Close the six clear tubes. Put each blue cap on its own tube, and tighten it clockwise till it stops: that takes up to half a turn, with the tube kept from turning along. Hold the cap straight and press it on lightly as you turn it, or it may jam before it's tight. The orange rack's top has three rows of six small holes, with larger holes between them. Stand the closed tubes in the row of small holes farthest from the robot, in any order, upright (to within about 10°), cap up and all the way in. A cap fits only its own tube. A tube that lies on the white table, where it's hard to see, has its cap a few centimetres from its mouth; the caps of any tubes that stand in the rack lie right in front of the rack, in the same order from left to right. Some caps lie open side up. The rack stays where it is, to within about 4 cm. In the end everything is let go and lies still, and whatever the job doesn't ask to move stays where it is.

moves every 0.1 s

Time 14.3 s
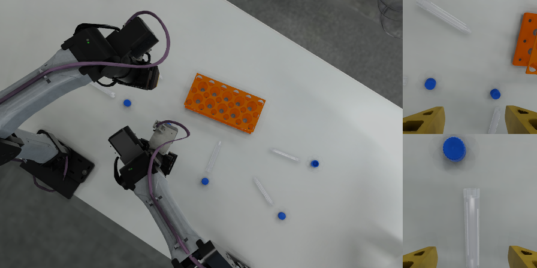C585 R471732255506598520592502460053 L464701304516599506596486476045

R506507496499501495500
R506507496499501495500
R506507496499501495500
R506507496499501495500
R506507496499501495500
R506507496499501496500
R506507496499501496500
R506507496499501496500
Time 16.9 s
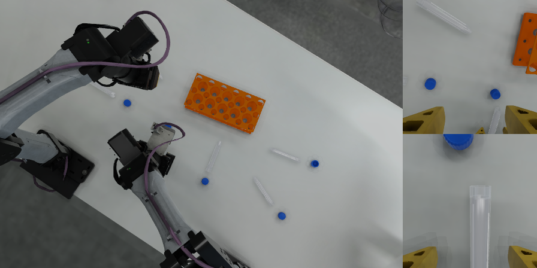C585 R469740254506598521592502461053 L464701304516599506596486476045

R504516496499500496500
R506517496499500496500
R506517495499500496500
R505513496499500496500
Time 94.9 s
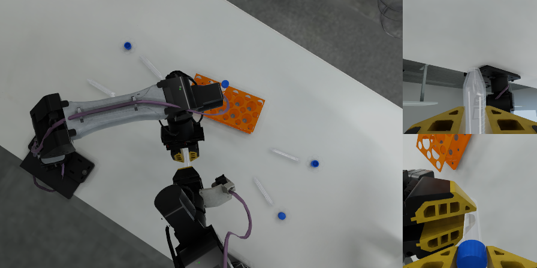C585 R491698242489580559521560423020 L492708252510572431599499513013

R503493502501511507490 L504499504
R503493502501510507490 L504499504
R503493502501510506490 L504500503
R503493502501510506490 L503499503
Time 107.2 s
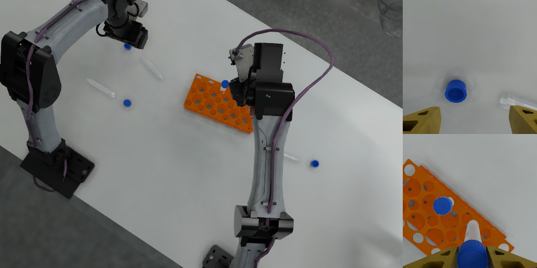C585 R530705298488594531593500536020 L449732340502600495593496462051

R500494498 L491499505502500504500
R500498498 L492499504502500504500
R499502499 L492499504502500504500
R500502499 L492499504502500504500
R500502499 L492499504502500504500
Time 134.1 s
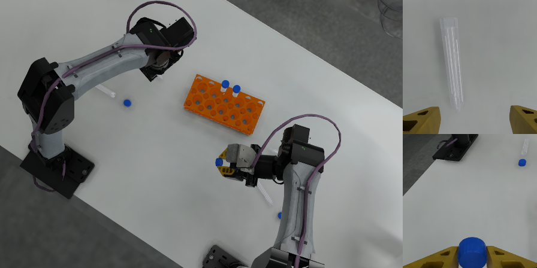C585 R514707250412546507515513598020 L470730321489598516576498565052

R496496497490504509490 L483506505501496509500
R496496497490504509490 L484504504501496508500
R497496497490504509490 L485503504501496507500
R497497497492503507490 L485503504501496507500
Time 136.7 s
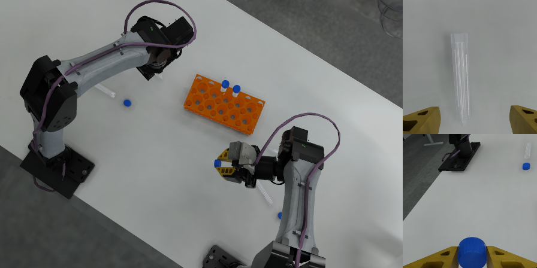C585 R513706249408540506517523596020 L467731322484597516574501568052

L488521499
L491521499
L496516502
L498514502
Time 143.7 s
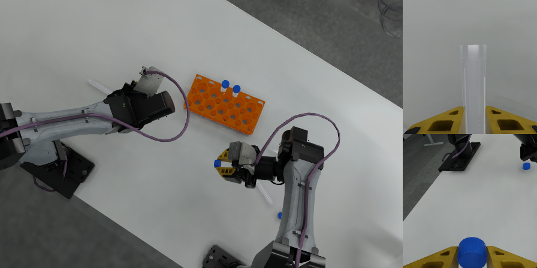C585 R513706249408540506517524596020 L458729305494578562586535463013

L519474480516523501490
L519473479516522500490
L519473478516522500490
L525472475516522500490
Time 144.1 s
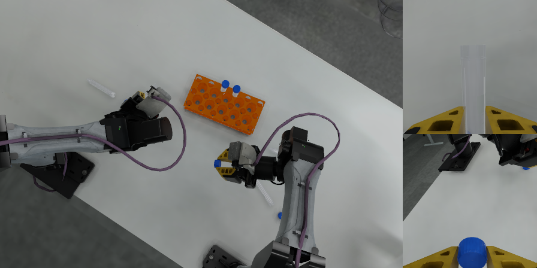C585 R513706249408540506517524596020 L461726296506570571570547447013

L530472473516521500490
R498500500495502501490 L535472471515519500490
R496501501490504501490 L537473470514516499490
R495502501487506501490 L537475473513513498490
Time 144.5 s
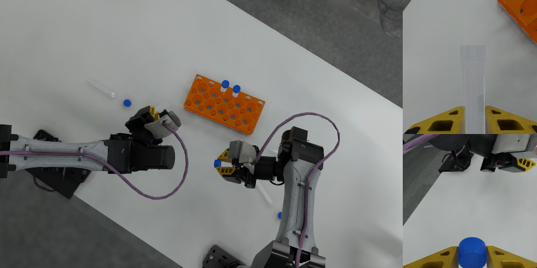C585 R513707249408540506519529594020 L470722284520561577551560439013

R494501501486507501490 L535476472512512498490
R494500501485507501490 L532477469512512499490
R493498501486507501490 L532477467512512499490
R492496501486506501490 L530477464512512498490
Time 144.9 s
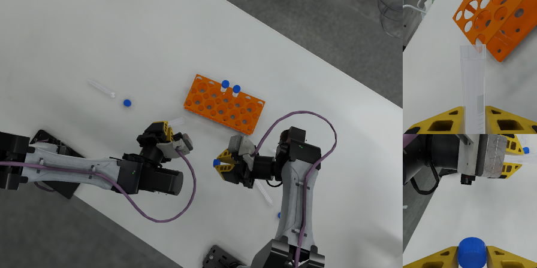C585 R512709249408540506525544586020 L479719274529554579539569439013

R492495500486506502490 L528478463511512498490
R492493501488506501490 L525479464511511498490
R493493500491505501490 L520481473508508497490
R494493500496503500490 L516482477507506496490
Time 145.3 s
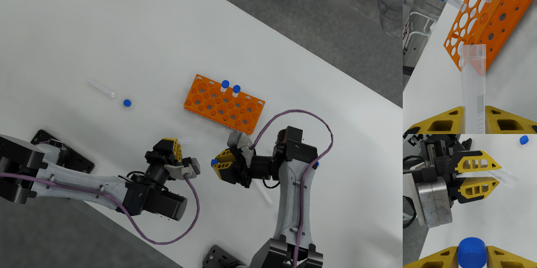C585 R511710248408539506529557577020 L485717263537547580529576442013

R495491500 L513483479506505496490
R496490500 L513483478506505495490
R496489500504500500490 L513484479504505495490
R495490500504499500490 L511485483503504495490
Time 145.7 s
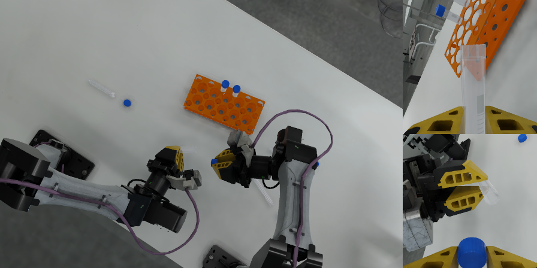C585 R511710248408540506530559575020 L487716258541543580525579444013

R495490500504499500490 L511486486502503495490
R496490500504499500490 L510486487502503495490
R496490500504499500490 L510487486502503495490
R496490499504499500490 L510487486502503495490
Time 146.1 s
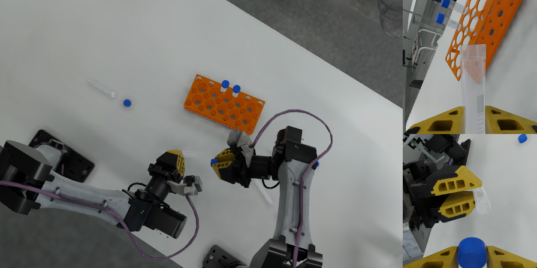C585 R510710248408539506530559575020 L488715255543541580522581446013

R496490499504499499490 L511487486502503494490
R496490499504499499490 L510487489501502494490
R496490499504499499490 L508487492500501494490
R496490499504499499490 L508487494499501494490
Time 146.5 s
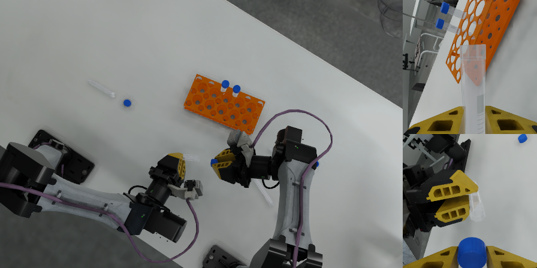C585 R510710248408539506530559575020 L488715253545540580521582447013

R496490499504499499490 L508488494499501494490
R497492500504499500490 L508488494499501494490
R498494500503499500490 L508489494499500494490
R498495500 L508488494499500493490
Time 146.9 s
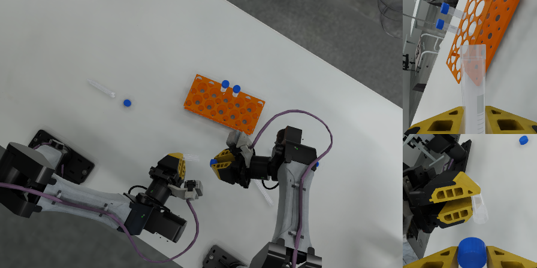C585 R510709248408540506530558576020 L488715253545540580520583448013

R498495500 L508488494499500493490
R498495500503499500490 L507489494498500493490
R498495500503499500490 L507489494498500493490
R498495500 L507489494498500493490
R498495500 L507489494498500493490
R498495500 L507489494498500493490
R498495500 L507489494498500493490
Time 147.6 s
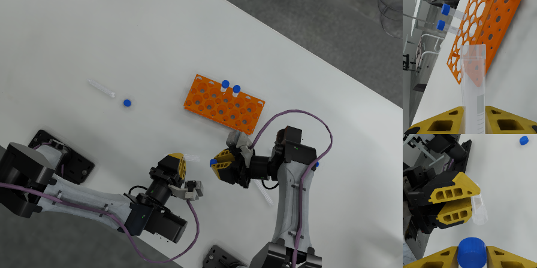C585 R510709248408539506530558576020 L489714253545539580521583448013

R498495500 L506490495498500494490
R499495500 L505492497499500495490
R500497501 L503495498499500496490
R500498501 L502496499499500497490
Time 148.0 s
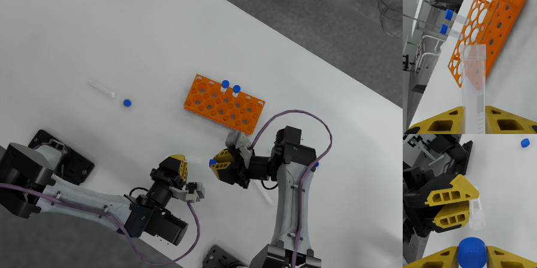C585 R509708248408539506529556577020 L490713252546538580523582447013

L502496499
L502496499
L502496499
L502496499
L502496499
L501497499
L501497499
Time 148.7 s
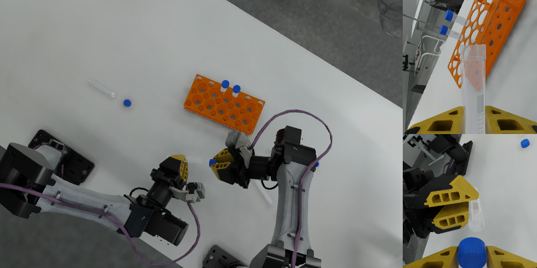C585 R509708248408539506529556577020 L490713252547538580524581447013

L501497500
L500497500
L500497500
L500497500
L500497500
L500497500
L500497500
L500497500
L500497500
L500498500
R500500500515494498490 L500498500
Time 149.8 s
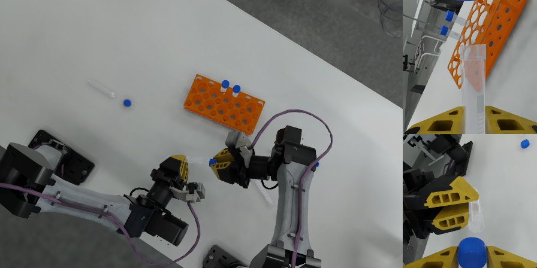C585 R509707249408539506529555578020 L490712252547538580524581447013

R500500500530488497490 L500498500
R500500500543483496490
R500500500550480495490
R497501501540484496490
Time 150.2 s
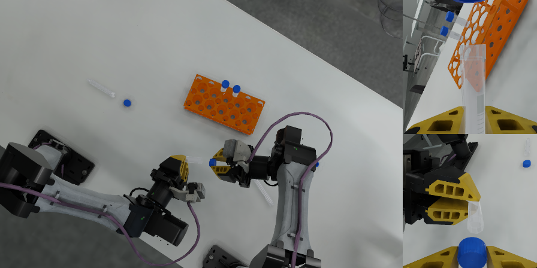C585 R510708250409540507518524596020 L490712252547538580525581447013

R494502502529489498490
R492504503519492500490
R492506503514495501490
R495506502509497501490
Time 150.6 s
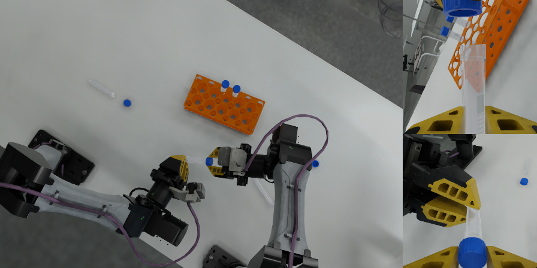C585 R507707251408539507509503600020 L490712252547538580525581447013

R495508502507497501490
R494509502506497501490
R494509501504498501490
R496509500
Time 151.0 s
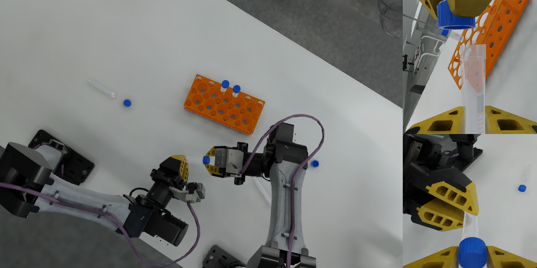C585 R505707252408538507507497600020 L490712252547538580525581447013

R499509500
R500508499
R500508499
R500508499
R500508498
R500508498
R500508498
R500508498
R500508498
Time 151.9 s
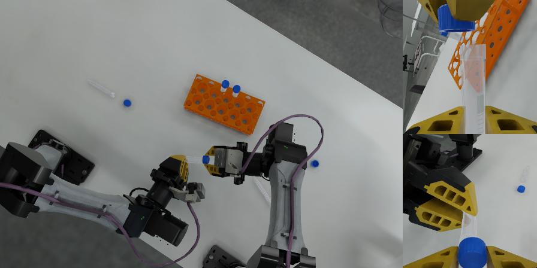C585 R505707252408538508507496600020 L490712252547538580525581447013

R500508498
R500507499
R501505500
R501504500
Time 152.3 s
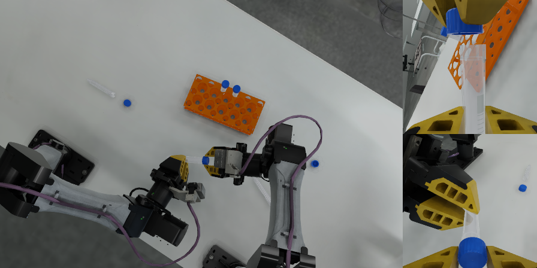C585 R505708252408538508507496600020 L490712252547538580525581447013

R500504500
R500503500
R501503500
R501503500
R500503500
R500503500
R501503500
R500503500
R500503500
R498504500501499501490
R496504500503498500490
R493505500504497500490
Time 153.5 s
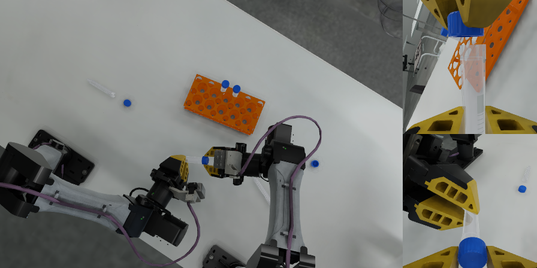C585 R505709252408537508506494600020 L490712252547538580525581447013

R492505500505497500490
R492505500507497500490
R490504501508497500490
R490503501509497499490 L502499499500501499490
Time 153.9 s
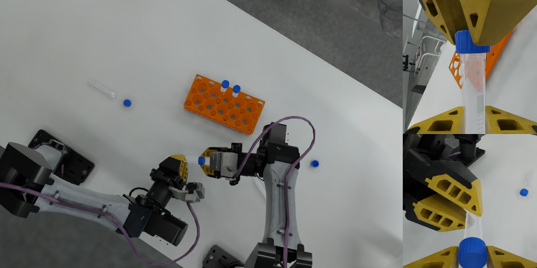C585 R502711252407537507503489599020 L490712252547538580524582447013

R490502501510497499490 L505497497500502498490
R491500500494502500490 L506496497499502497490
R492499500477508502490 L507495496499502496490
R493497500463513503490 L508494496498501495490
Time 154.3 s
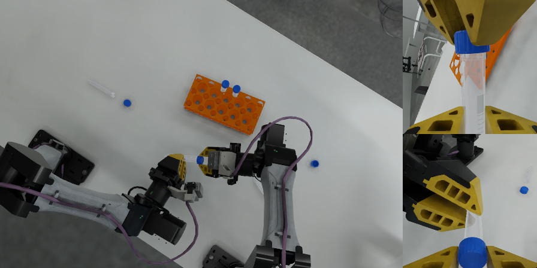C585 R502712252408537508505492600020 L489713253547538580521583449013

R494497500456515504490 L509494495497501494490
R494497499452516504490 L509494495497501494490
R494497499451517504490 L509494495497501494490
R494497499449517505490 L509494495497501494490
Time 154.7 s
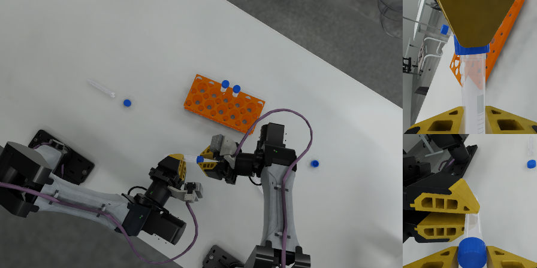C585 R501712251407537507523540589020 L489713253547538580521583449013

R494497499449518505490 L509494495497500494490
R494497499448518505490 L509494495497500494490
R494497499448518505490 L509494495497500494490
R494497499449518505490 L509494495497500494490
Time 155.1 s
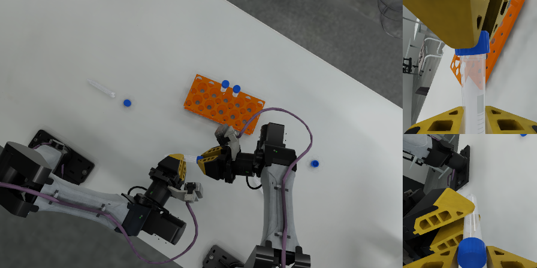C585 R501711250407536506534578553020 L489713253547537580520584449013

R494497499449517505490 L509494495497500494490
R494497499449517505490 L509494495497500493490
R494497499449517505490 L509495496497500494490
R494498499448518505490 L508495496497500495490
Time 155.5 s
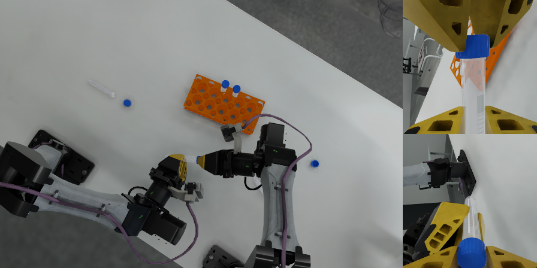C585 R500710249406535506535594503020 L490712253548537580522583449013

R495498499448518505490 L507496496497500495490
R495498500449518505490 L506496497498500496490
R495498500449517505490 L506496497498500497490
R495498499471509503490 L505496497498500497490
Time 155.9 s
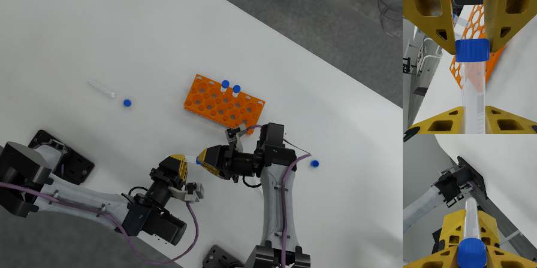C585 R500708249406533506527585454020 L490712252548537580523582448013

R495499499493501501490 L505496497498500497490
R495499499495501500490 L505496497498501497490
R495499499489503501490 L505496497498501497490
R495499499483505501490 L505496497498501497490
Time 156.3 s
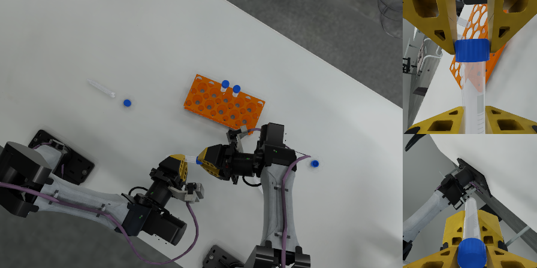C585 R500708249406533507524580445020 L490712252548537580523582448013

R495499498480506502490 L505496497498500497490
R495499498474508502490 L505497497498500497490
R495499498469510503490 L505497497498500497490
R497498498470510503490 L505497497498500497490
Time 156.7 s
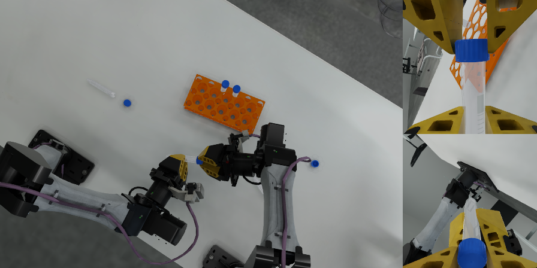C585 R500707249406533507517565426020 L490712252548537580523582448013

R498498498474508502490 L505497497498500497490
R500497497477507502490 L503498498498499498490
R501497497478507502490 L501499499498498499490
R500497497462513503490
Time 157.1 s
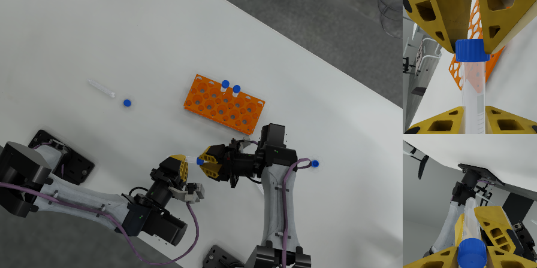C585 R500707249406532508511551415020 L490712252548537579524582447013

R500497498446518505490
R500498498433523505490
R500498499426526506490
R499498499420528507490
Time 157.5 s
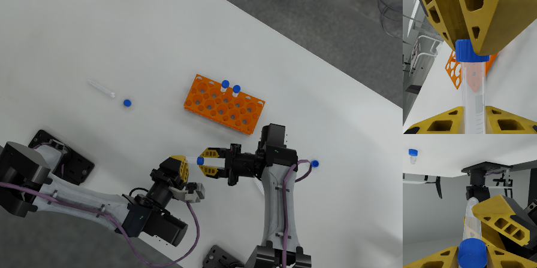C585 R500706250406532509494508401020 L490712252548540578526579445013

R499498498415530507490 L499499502503500501490
R501497498435523506490 L499499502503500501490
R503496497457515504490 L499500502503500501490
R503496497472509502490 L499500502503500501490
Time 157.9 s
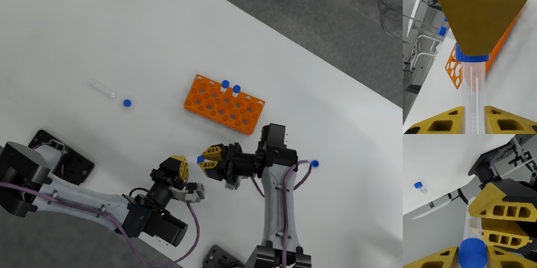C585 R500706252406533510475457413020 L490712252548540578526579444013

R503496496479506502490 L499500502503500501490
R501496496481505502490 L499500502503500501490
R501496496482505502490 L499500502503500501490
R501496496482505502490 L499500502503500502490
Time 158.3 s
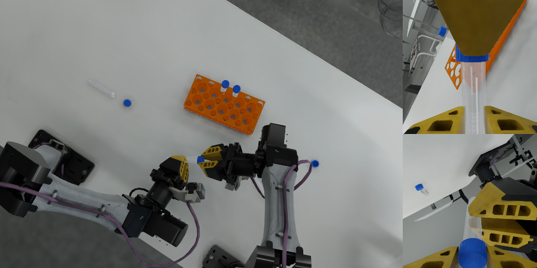C585 R500706252406533510475455415020 L491712252548540578526579444013

R501496496483505502490 L499500502503500501490
R501496496483505502490 L499500502503500501490
R501496496483505502490 L499500502503500501490
R501496496483504502490 L499500502503500501490
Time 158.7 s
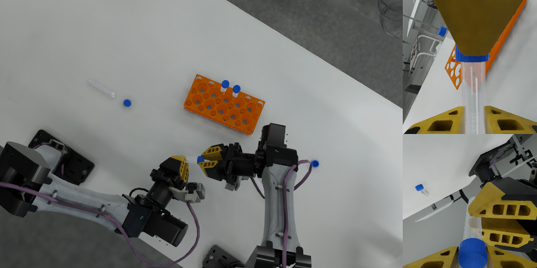C585 R500706252406534510474454415020 L491712252548540578526579444013

R501496496483504502490 L499500502503500501490
R501496496484504502490 L499500502503500501490
R501497496484504502490 L499501501
R501498496484504502490 L499501501
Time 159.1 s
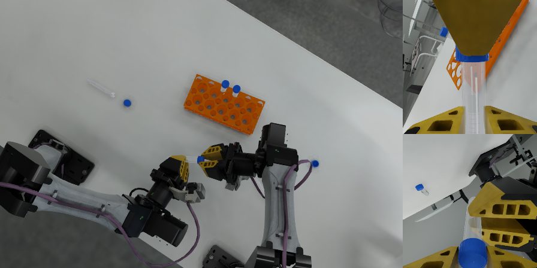C585 R500706252406534510474454415020 L491711252548539579526579445013

R501498495484504502490 L499501501
R501498495484504502490 L499502501
R500498495484504502490 L499502501
R500499495481500496508 L498502501
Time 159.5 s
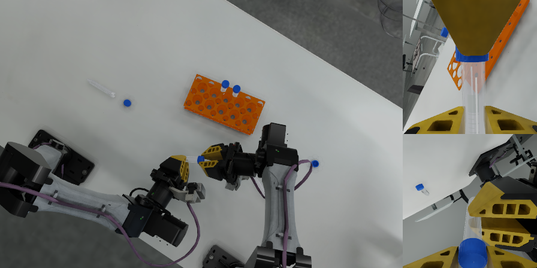C585 R500706253406534510474454415020 L491711252548538579526580446013

R500499495479496490500 L498502501
R501500495478493484500 L498502501
R500505493478490481508 L497506499499501504490
R500509491479489479500 L497509497497502505490
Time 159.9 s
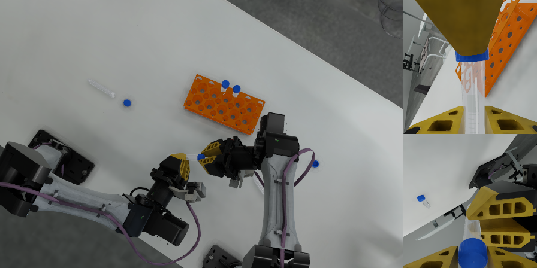C585 R500703254411546500474450418021 L491709253548533582530581450013

R501511489480488478500 L497511496496502506490
R501511489484491483500 L498511495496502506490
R501511489487494488500 L498511495495502505490
R502510489489497493500 L499511495495502505490
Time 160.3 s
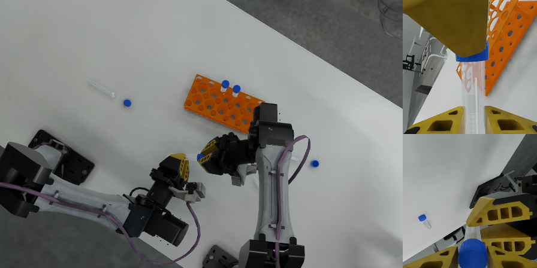C585 R499704254418557490473447419021 L491709253547532582529582451013

R501509491490498494500 L499510496495502504490
R501508492490498495500 L499510497495501504490
R501508492491498495500 L498510497494501504490
R501508492491498496500 L498510497494501503490
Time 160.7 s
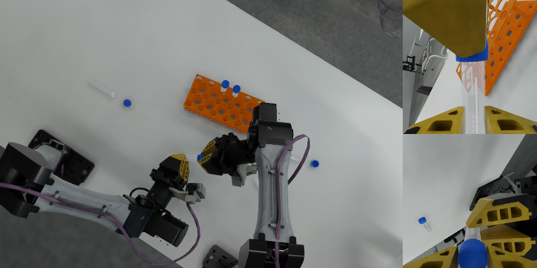C585 R500704253419557489473446420021 L491710253548532582528583451013

R501507492491498496500 L498509497494501503490
R501507492491498496500 L498509497494501503490
R501507493492499496500 L498509497494501503490
R501507493492499496500 L498509497494501503490
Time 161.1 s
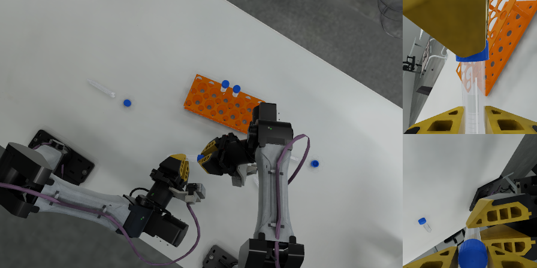C585 R500704253419557488473446420021 L491710253548532582528583451013

R501507493492499496500 L498509497494501503490
R501507493492499496500 L498509497494501503490
R501507493492498496500 L498509497494501503490
R501507493492498496500 L498508498495501503490
R501505494494499497500 L498507498496501503490
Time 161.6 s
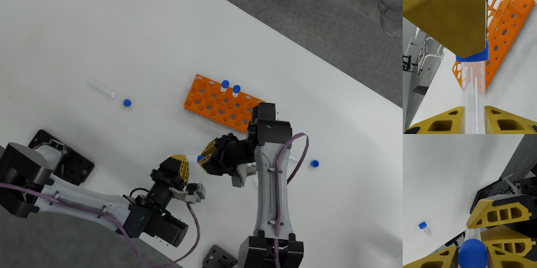C585 R500705253420558487473444422021 L491711252548535581527581449013

R501503495495499497500 L498505499497501503490
R501503495496499497500 L498504500498500502490
R501502495496499498500 L498504500498500502490
R501502495496499498500 L498504500498500502490
R501502495496499498500 L498504500498500502490
R501502495496499498500 L498504500498500502490
R501502495496499498500 L498504500498500502490
R501502495496499498500 L498504500498500503490
R501502496496499498500 L498504500498500503490
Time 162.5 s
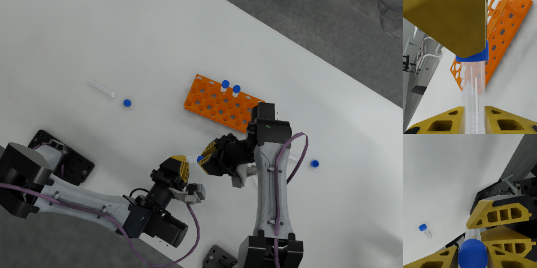C585 R500706252420558485473443422021 L491711252548536580527581447013

R501502496497499498500 L498503500
R501502497497499498500 L498503500
R501501498 L498503501
R501501498 L498503501
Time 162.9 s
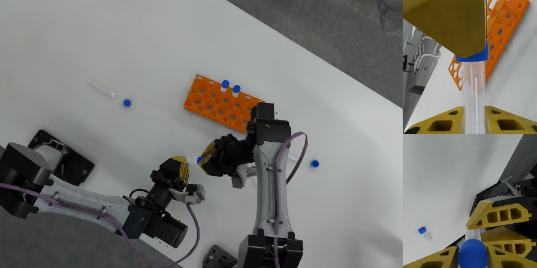C585 R500706252421559484473442423021 L491711251548537579527580447013

L498502501
L498502501
L498502501
L498502501
R501501499499500499490 L498502501500501502534
L499502501500501502534
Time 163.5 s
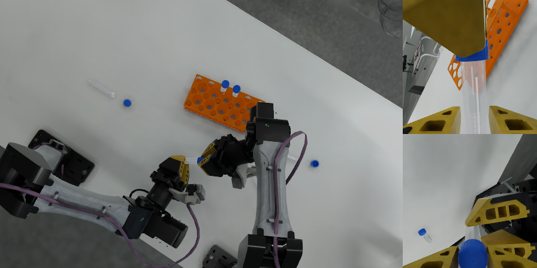C585 R499706251421559483472441424021 L491711251548538579525580446033

L499502501501500501525
R501501503 L499501501
R502501504
R501501504
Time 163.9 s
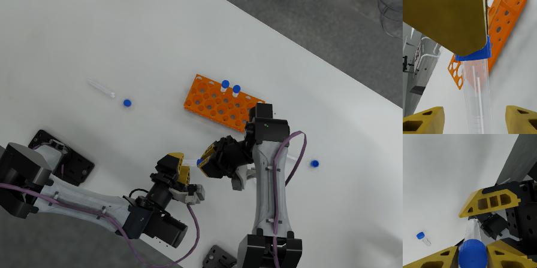C585 R499706250422559481472440425020 L490712251548538579524581447046

R501501504
R501501505
R501501505
R501501505503500501490
R501501504503500501490
R501501504503500501490
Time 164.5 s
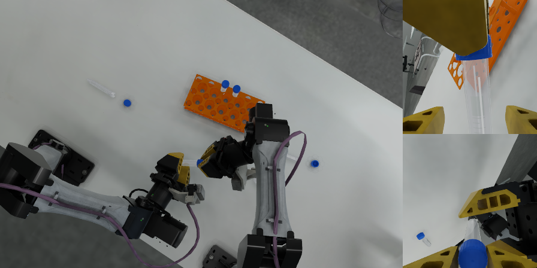C585 R499706250422559481472439425020 L490712251548538579525581446046

R501501505503500500490
R501501505503500501490
R501501505503500501490
R506501509510496499490
R510501514517492497490
R514500518522488495490 L493496492
